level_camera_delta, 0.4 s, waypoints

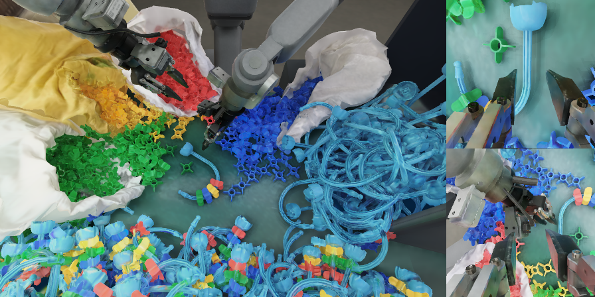R -94 436 363, 52 85 4, -38 27 -88, 33. L -49 677 349, -41 89 -18, 49 39 78, 30. Camera 757, 0 89 45, 100 0 0

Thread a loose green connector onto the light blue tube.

R500500500499500500501 L544426530501501502499
